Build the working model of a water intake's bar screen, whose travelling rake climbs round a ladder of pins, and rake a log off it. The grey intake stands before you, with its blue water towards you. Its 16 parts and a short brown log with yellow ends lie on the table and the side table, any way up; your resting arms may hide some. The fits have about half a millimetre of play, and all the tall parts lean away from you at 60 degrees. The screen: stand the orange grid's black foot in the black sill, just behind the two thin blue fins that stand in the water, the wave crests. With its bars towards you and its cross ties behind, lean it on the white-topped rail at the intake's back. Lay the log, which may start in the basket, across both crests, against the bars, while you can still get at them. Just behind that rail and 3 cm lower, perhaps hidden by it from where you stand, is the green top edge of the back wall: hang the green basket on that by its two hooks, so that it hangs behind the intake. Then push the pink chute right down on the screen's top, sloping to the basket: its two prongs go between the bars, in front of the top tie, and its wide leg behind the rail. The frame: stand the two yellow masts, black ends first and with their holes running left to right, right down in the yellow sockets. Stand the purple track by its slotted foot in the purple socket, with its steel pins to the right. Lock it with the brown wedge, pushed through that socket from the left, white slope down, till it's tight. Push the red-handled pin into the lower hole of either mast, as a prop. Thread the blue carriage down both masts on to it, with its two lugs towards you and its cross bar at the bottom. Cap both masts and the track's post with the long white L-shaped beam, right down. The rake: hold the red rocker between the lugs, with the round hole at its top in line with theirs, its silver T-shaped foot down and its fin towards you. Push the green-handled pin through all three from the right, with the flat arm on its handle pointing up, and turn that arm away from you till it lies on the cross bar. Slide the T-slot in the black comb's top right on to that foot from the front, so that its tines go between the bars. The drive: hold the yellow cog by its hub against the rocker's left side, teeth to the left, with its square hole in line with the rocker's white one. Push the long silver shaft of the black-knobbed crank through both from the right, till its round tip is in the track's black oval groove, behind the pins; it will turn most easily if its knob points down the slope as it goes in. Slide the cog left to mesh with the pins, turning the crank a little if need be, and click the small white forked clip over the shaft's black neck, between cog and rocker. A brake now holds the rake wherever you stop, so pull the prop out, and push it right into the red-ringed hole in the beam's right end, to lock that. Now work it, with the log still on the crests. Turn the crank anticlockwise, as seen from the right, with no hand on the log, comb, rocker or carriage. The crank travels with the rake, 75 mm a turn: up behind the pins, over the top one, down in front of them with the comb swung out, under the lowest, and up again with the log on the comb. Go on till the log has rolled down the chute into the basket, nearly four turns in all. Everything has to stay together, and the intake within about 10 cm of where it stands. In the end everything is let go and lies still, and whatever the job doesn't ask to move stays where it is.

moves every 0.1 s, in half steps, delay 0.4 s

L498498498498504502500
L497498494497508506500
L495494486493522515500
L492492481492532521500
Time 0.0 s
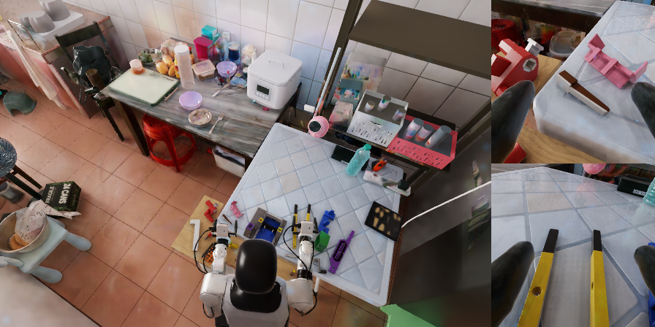C555 R574783378515518597598487487083e558767289 L480786374513520597599493488083e475772285

L490490477490536523500
L490490475488536521500
L488490475488536521500
L486490475488536521500
L484496475488536523500
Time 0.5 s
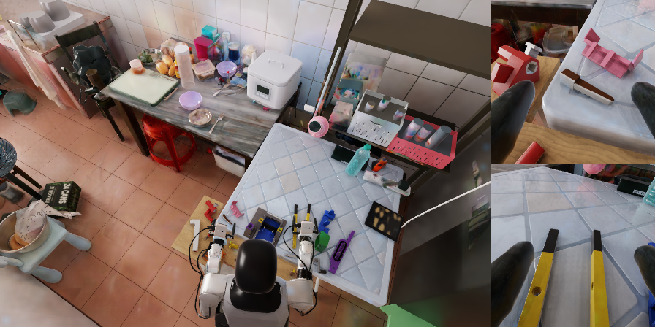C555 R574783378515518597598487487083e558767289 L479786372524525594597503474083e468771284

L484498475488536523500
L482500476488534523500
L480500476488534521500
L478500476488534521500
L474500478490534523500
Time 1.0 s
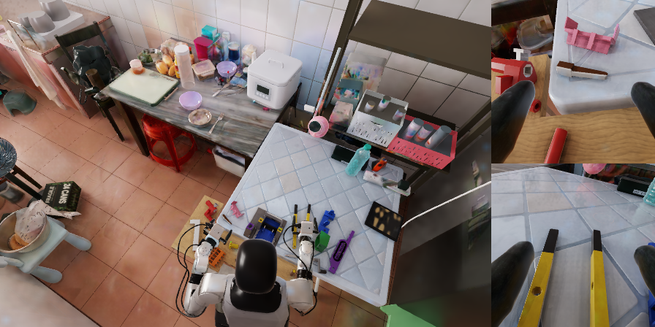C555 R574783378515518597598487487083e558767289 L476784367544540580583516446083e454766285

L474500478490534523500
L472500479490534523500
L472498479490534523500
L472496481490534523500
L472494483490534523500
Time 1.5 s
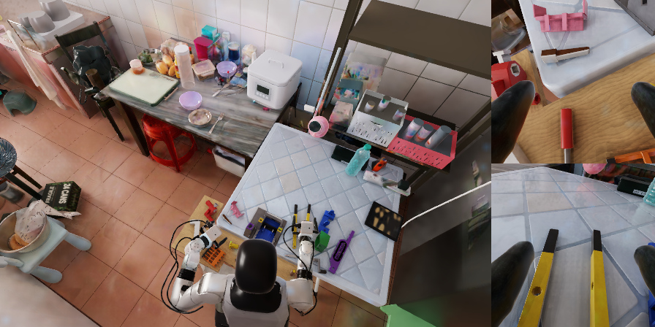C555 R574783378515518597598487487083e558767289 L474784362557555561559523423083e444759288

L472496483490534525500
L472498483490536525500
L470498483492536525500
L470496483492534525500
L470496481492534525500
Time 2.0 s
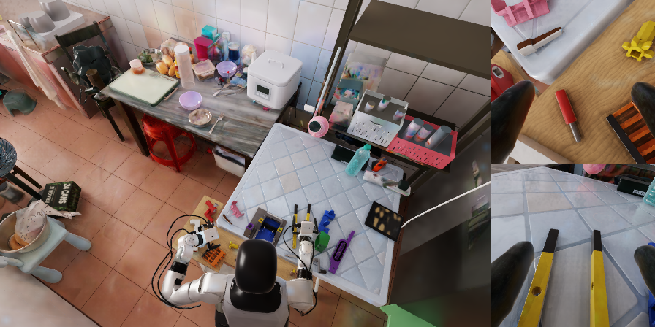C555 R574783378515518597598487487083e558767289 L470784356561570537530523407083e437751292

L470496483492534527500
L470498483492534527500
L470502483492534527500
L472506483492534527500e490456525
L474508482494530527500e492456523
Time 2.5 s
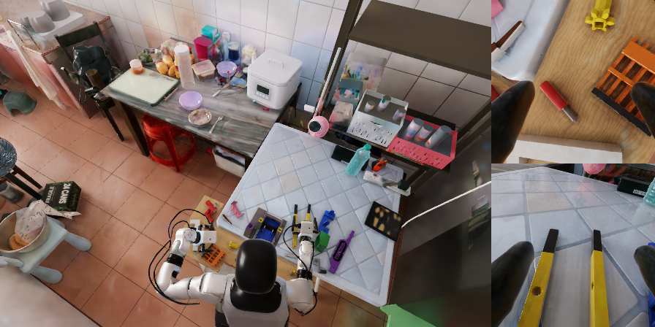C555 R574783378515518597598487487083e558767289 L467784351555583513496518402083e434745297

L478506484494524523500
L487504489495520514500
L486498499499512512500
L482498502501510512500e497474510
L480498500501512514500e497470512
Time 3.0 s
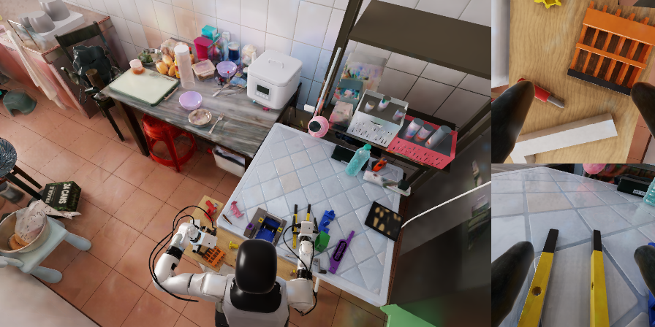C555 R574783378515518597598487487083e558767289 L463786345538592493466507406083e433738302

L484498498499516514500
L490500497497514510500
L488498503501508510500
L491496507e498488504
L491492511504496504500e498486502
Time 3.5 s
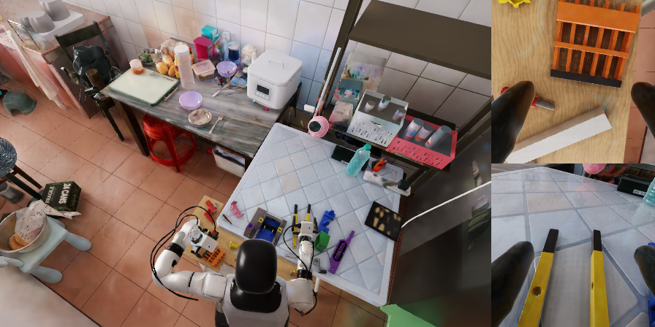C555 R574783378515518597598487487083e558767289 L462788343528595486453500412083e433734305

L491492515506494501500
L495490514506494499500
L493490515504496500500
L495492513
L497494508
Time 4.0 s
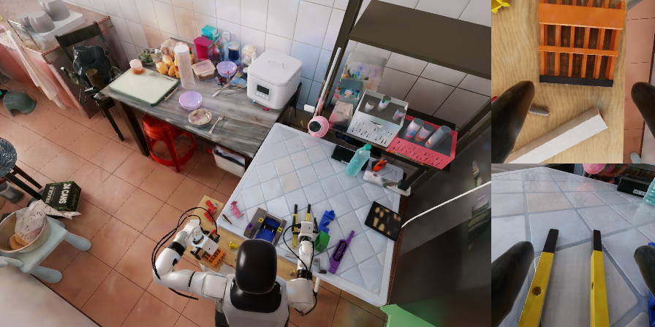C555 R574783378515518597598487487083e558767289 L461789341522596482447496416083e433734306

L498496502
L500498502
hold
hold
hold
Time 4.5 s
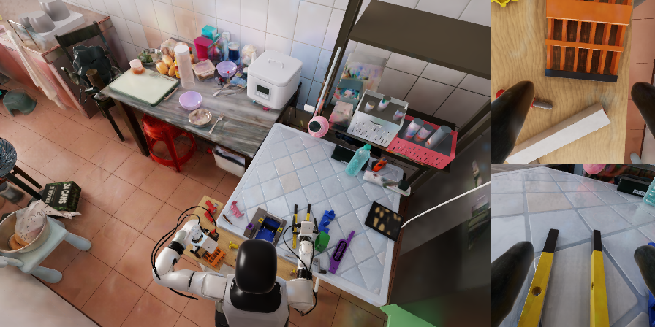C555 R574783378515518597598487487083e558767289 L461788342523596484448498414083e433733306

L507506493502508500500
L517512486504518500500
L517522484504516500500
L513530489502510500500
L509534491
L507534493e503508506
L504528496e503502506
L501526494
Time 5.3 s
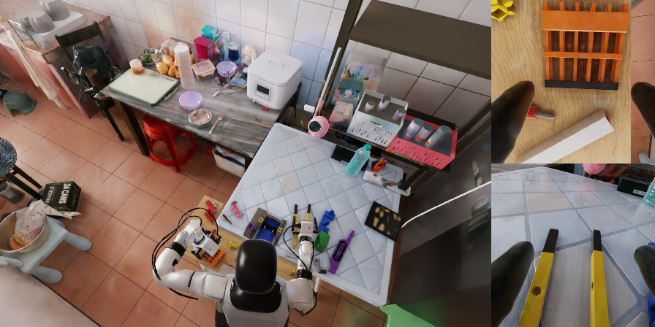C555 R574783378515518597598487487083e558767289 L462789341522596484443499418083e433734306

L501520494
L502514498
L500508498
L502506500
L502504498500500500460
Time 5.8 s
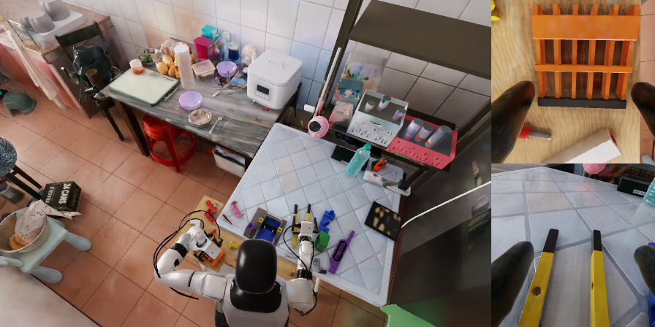C555 R574783378515518597598487487083e558767289 L464795340522596483442499419083e434736307

L502502498500500500460
L500502498500500500460
L500502498500500500460
L500502498500500500460
L500494498
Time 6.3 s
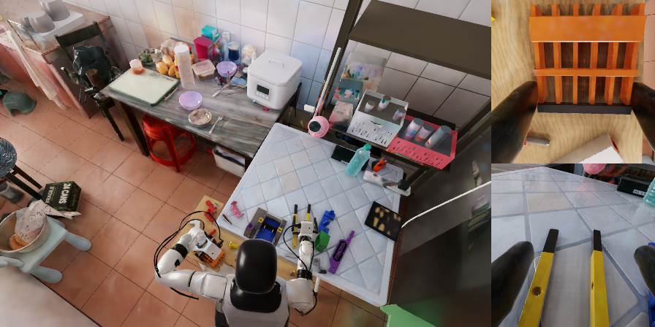C555 R574783378515518597598487487083e558767289 L464797340522596483442499418073e434737307

L500484500
L500466500
L504448500
L504460500
L506480499
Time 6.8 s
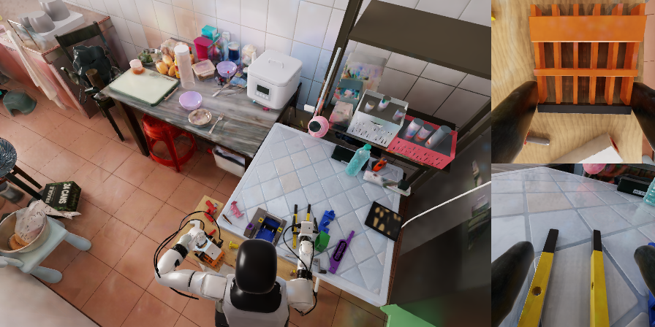C555 R574783378515518597598487487083e558767289 L464796340522596484442499418073e434736307

L506494499
L502496500
L502496500
L502496500
hold
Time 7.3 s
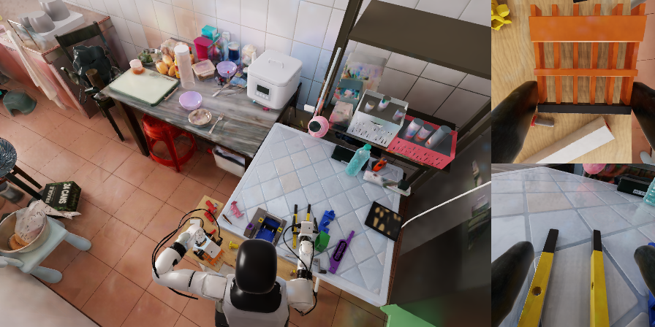C555 R574783378515518597598487487083e558767289 L464790340522596484442499418073e433732306

hold
hold
hold
R491476495499492508500 L524488496493498493490
R483450488497484514500 L547478492484494483490
